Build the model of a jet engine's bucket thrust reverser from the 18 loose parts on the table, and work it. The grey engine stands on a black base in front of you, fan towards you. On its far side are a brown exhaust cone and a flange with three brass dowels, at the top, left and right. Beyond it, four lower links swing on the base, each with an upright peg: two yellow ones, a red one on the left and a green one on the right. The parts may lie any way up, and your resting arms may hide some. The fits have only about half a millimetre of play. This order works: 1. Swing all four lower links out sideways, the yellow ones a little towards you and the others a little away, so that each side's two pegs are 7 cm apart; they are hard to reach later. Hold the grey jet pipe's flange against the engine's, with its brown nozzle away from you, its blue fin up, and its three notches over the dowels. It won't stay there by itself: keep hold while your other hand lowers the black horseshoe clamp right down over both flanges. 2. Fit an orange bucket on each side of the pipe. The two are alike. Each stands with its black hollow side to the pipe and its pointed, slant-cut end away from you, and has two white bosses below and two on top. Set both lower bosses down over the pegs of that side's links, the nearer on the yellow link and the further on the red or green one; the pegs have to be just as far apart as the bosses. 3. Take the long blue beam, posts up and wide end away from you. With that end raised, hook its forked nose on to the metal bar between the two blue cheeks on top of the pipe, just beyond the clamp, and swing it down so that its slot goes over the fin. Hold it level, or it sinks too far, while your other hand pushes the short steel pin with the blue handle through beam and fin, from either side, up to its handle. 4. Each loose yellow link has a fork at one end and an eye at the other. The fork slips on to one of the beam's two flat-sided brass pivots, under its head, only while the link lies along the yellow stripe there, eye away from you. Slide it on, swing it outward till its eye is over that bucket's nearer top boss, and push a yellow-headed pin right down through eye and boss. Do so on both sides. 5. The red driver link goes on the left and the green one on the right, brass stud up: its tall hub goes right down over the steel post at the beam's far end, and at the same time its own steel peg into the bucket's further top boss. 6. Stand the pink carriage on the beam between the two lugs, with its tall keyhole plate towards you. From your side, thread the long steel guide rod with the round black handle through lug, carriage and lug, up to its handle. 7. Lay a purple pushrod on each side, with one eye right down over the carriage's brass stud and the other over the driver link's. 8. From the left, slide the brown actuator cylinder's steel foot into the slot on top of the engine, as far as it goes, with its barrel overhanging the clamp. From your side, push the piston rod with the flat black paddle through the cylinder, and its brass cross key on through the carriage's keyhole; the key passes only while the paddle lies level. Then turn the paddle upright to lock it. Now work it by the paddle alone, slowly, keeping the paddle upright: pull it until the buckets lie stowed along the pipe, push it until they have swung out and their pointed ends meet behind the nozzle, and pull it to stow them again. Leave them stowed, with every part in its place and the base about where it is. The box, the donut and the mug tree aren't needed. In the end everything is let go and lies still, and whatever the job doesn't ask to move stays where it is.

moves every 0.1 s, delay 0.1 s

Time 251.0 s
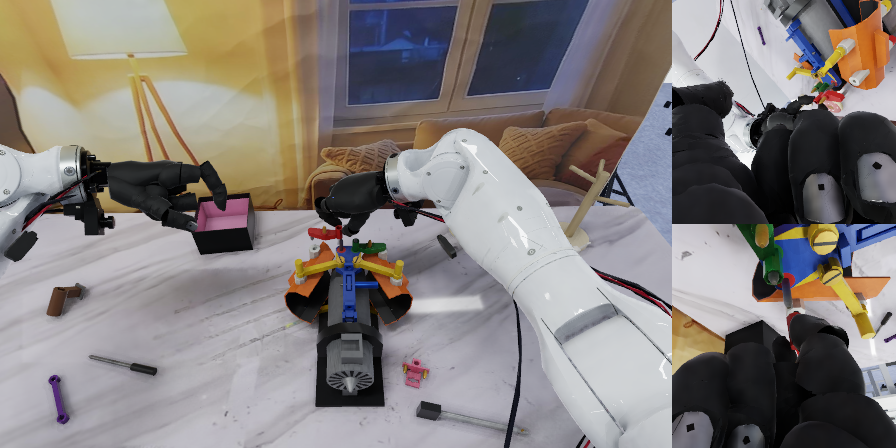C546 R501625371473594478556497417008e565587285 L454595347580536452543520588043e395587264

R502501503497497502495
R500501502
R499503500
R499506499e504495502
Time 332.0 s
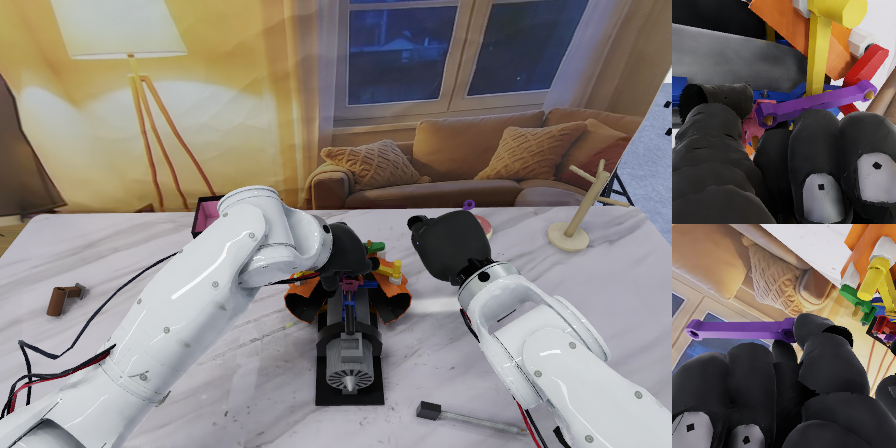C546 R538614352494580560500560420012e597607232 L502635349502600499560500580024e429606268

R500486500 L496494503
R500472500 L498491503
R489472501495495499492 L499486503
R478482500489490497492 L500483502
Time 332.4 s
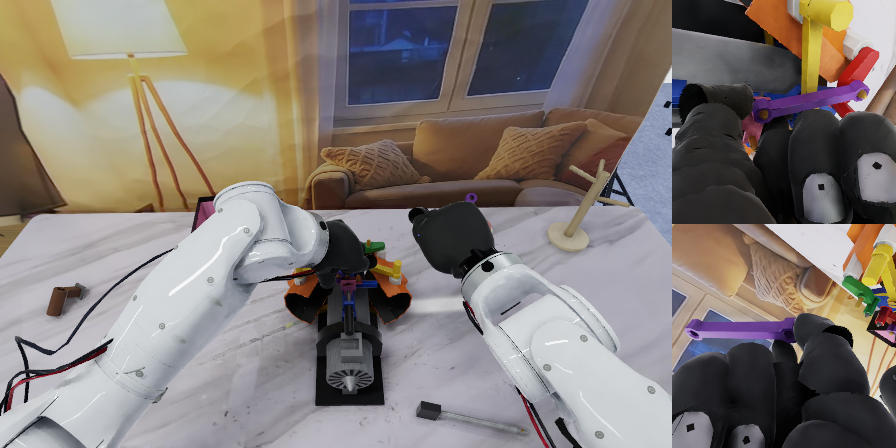C546 R537609351494582557501557418012e597606234 L501634349501600498560501580024e429605268

R472491500488488496492 L501478502
R470496499488488497492 L501474502
R471505499486488497492 L489482503502496497515
R473507500487488496492 L477491503503492496515
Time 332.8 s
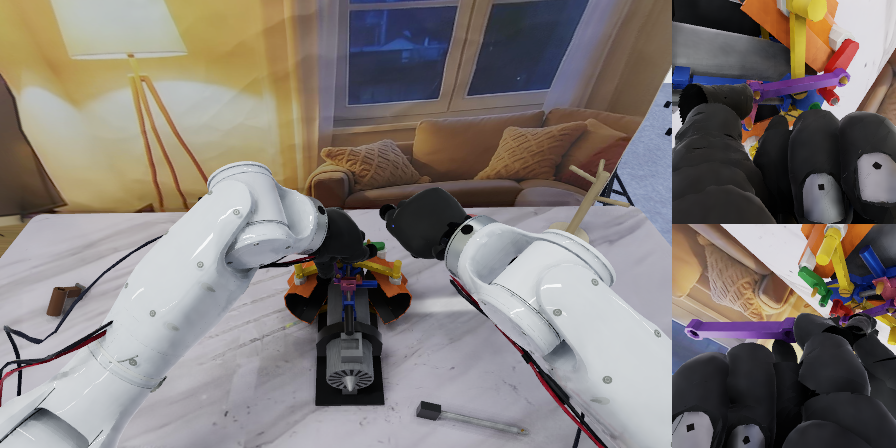C546 R526608350490592538518539410012e595605245 L501626349502600499560500580028e429605269

R476510501488489496492 L465500502503488495508
R478511501489490497492 L463501502503487494500
R484508502491493498492 L469502501502490496500
R486510502491493497492 L469502500503490496500
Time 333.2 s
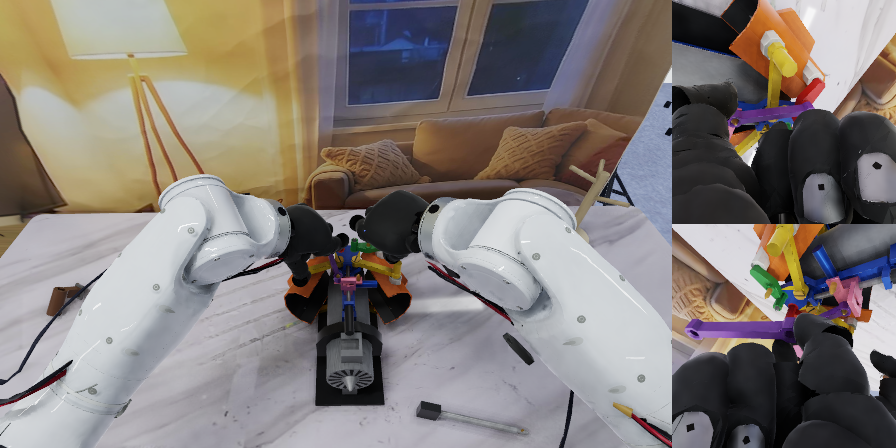C546 R516613349490598518534520408012e589603256 L487626350509600504545492589038e421608261

R485514501490492497492 L466501501504488495500
R486513501491493497492 L467502501502489496500
R489515501493494498492 L468502500502489495500
R489518500493494498492 L465501501504488494500
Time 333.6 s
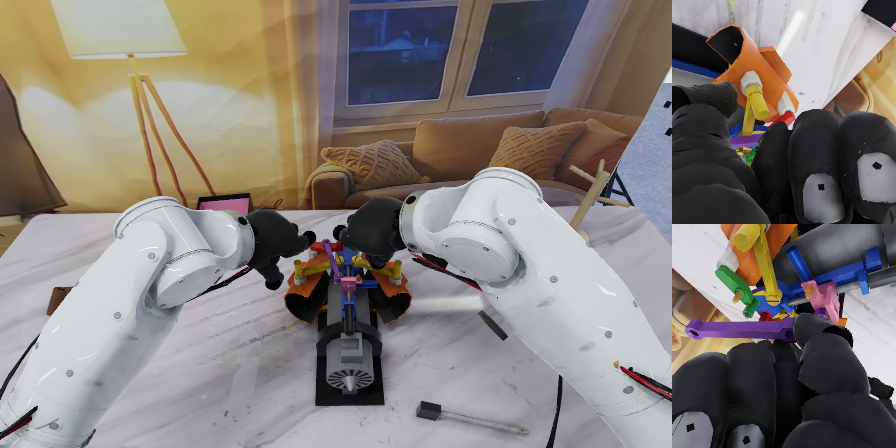C546 R511618349492600506543509410012e585602262 L477626351514599509533486594038e416610254

R490518500494496498492 L466503501503489496500
R494514501497498499492 L467503501502489496500
R498513501 L464502501503488495500
R500512500 L463503501503488495500
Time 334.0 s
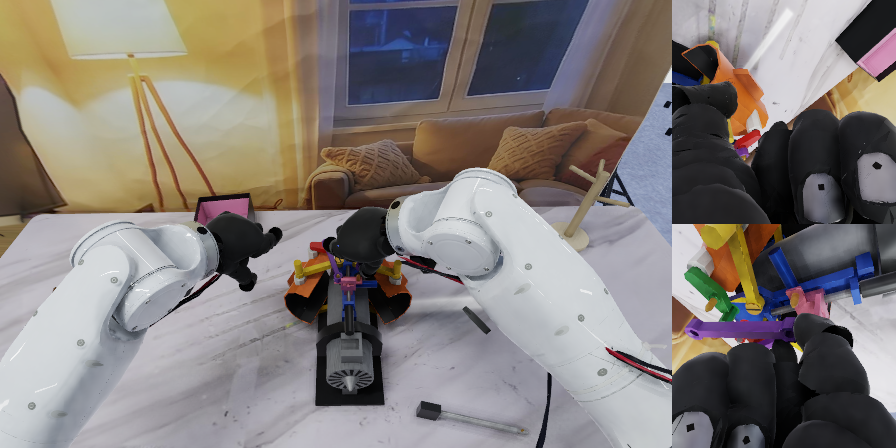C546 R508625349494600499548502412012e583602265 L462627351520596518514479597038e411612244

R500508499 L464504500503488495500
R500504499 L463504501503487495500
L464504501503488495500
L464504501503488495500
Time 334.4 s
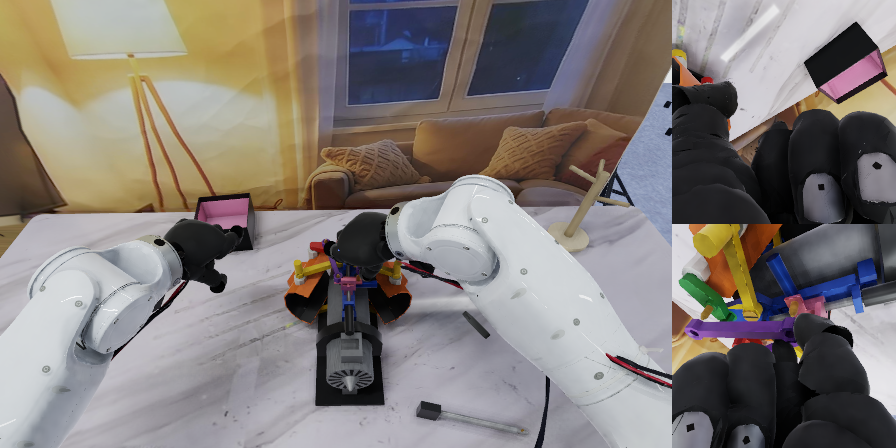C546 R508627349494600499548502412012e582602264 L450628352524594524498475597038e409612237

L461504501503487495500
L463504500503487495500
L464505500503487495500
L463506501503487494500
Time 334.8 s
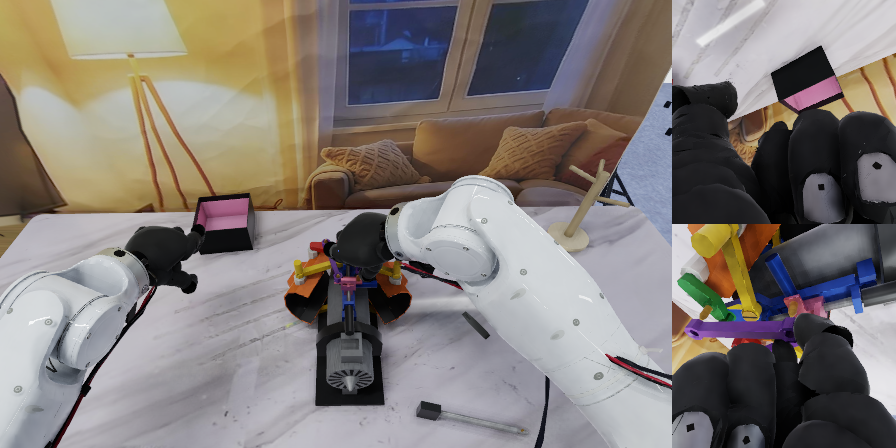C546 R508627349494600499548502412012e583602264 L434629352526590534477471593038e409613229

L465506501503488494500
L464506501503488494500
L463506501503487494500
L464506501503487495500
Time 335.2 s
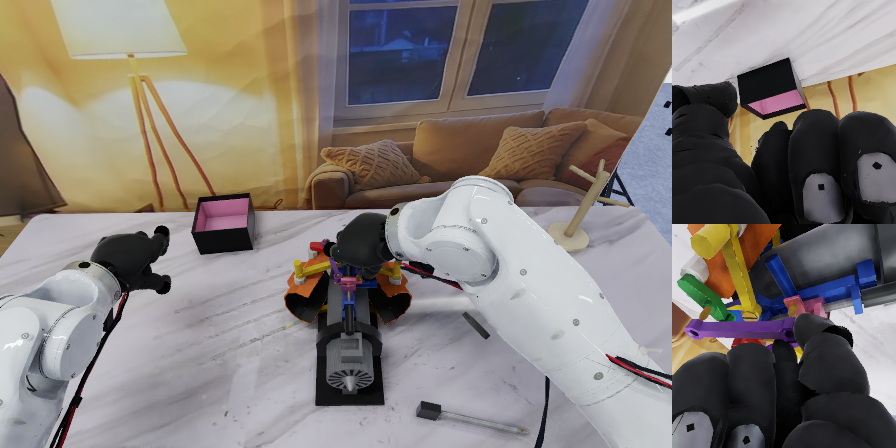C546 R508627349494600499548502412012e583602264 L420631353526586543460469586038e410614225

L466507501503488495500
L464507501503487494500
L465507500503488494500
L465507501503488494500
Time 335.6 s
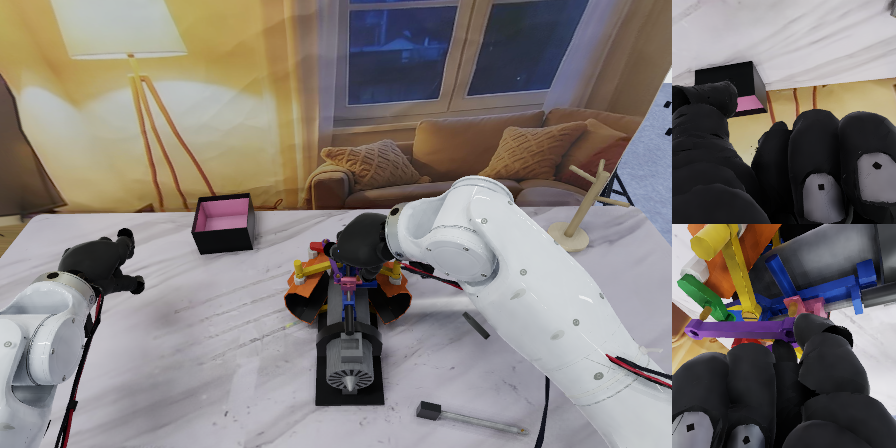C546 R508627349494600499548502412012e583602264 L408634354525583550445469578038e413615223

L463508501503487494500e513505503
L466507501503487494500
L466507502503487494500
L464508503503487494500
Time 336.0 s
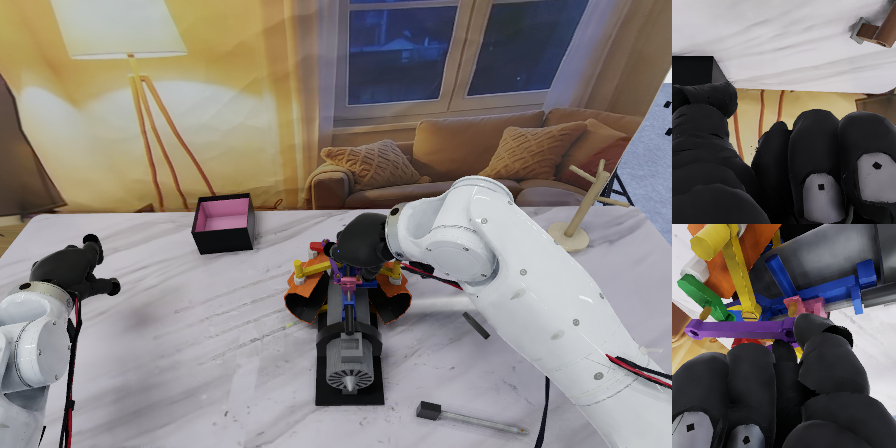C546 R508627349494600499548502412012e583602264 L393637354521578558429471564038e417617224

L465507502503488494500
L466508502504488494500
L465510503504487494500
L467511502503488494500
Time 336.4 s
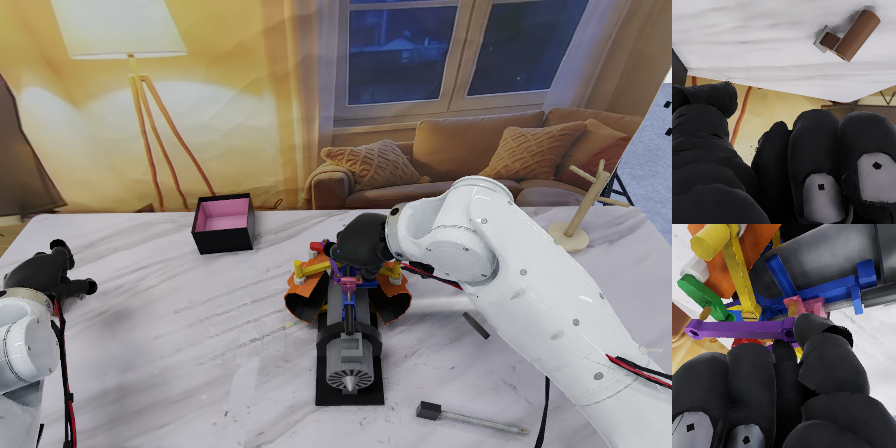C546 R508627349494600499548502412012e583602264 L381640355517574565418474552038e419618227

L468511502503488494500
L466513503504487494500
L469514503504487494500
L474517503502491496500
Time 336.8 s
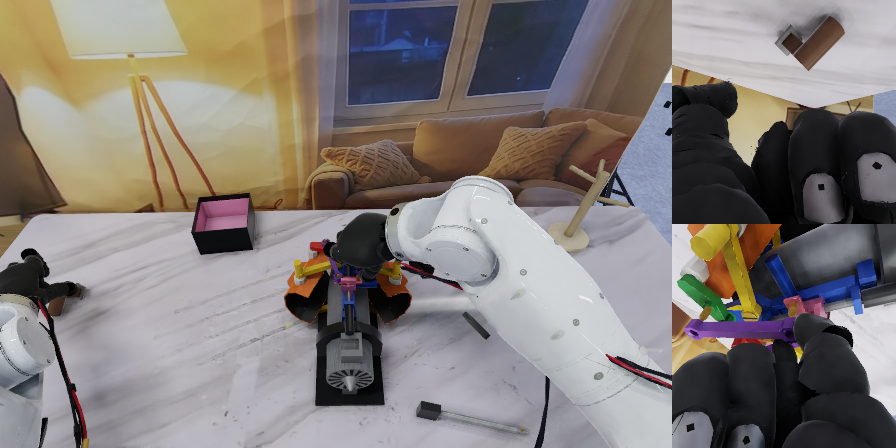C546 R508627349494600499548502412012e583602264 L368645356511570570409478536038e421618233

L479518503501496497500
L482517503501498498500
L483512502501497499500
L488509501
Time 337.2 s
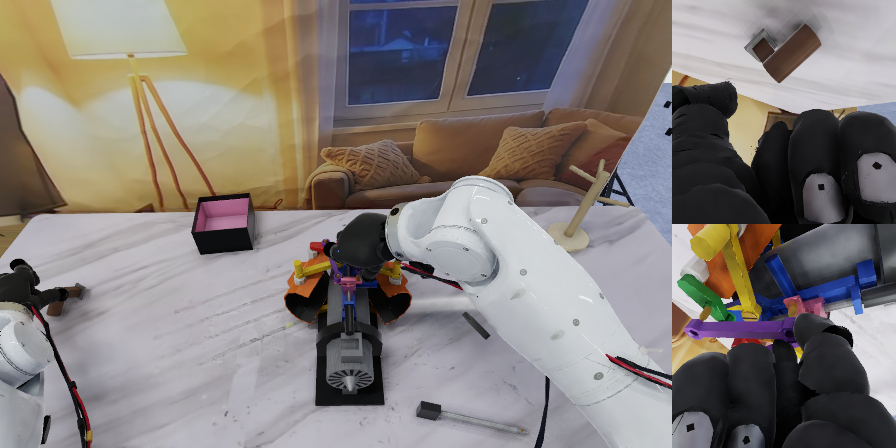C546 R508627349494600499548502412012e583602264 L360653357509568572406481529038e420617238

L493508502
L495508503
L497507503
L498506503
